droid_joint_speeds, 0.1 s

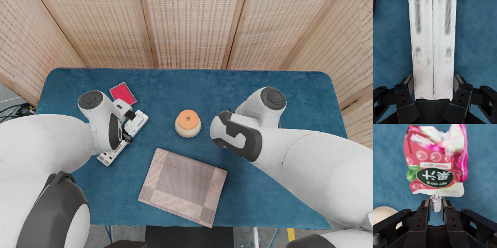R joints 8 22 0 -130 17 158 -9, 562 -165 76, 12 12 -99, -67 -72 -17, 16. L joints -13 26 15 -134 -17 158 2, 508 285 20, 0 0 -100, -51 -86 0, 59. Camera 249 -6 873, 37 3 -93, 8 -100 0

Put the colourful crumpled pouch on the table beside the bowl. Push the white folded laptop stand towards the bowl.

[-0.07, 0.39, 0.13, 0.13, 0.06, 0.28, -0.06, 1.00, -0.01, -0.01, 0.01, -0.01, 0.01, -0.01, -0.01, 0.69]
